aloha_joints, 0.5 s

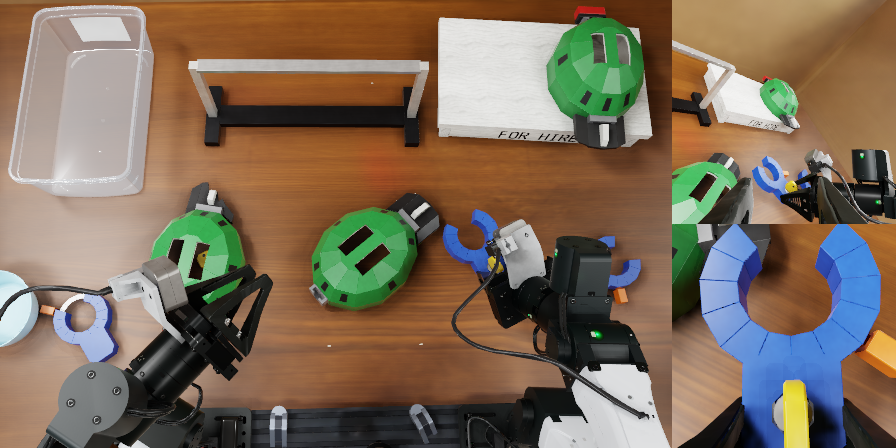R joints -4 47 20 -28 -16 -23, 221 -211 68, 54 26 -80, 43 -90 -1, 42. L joints -29 10 31 -25 12 -41, 160 117 303, 74 -67 -7, -46 -58 67, 33. Camera 30 32 894, 31 -1 -95, -2 -100 0
[-0.499, 0.173, 0.537, -0.445, 0.205, -0.710, 0.35, -0.066, 0.827, 0.345, -0.486, -0.283, -0.406, 0.45]

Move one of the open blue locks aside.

[-0.640, 0.363, 0.543, -0.253, 0.024, -0.783, 0.36, 0.198, 1.153, 0.947, -0.871, -0.158, 0.482, 0.00]
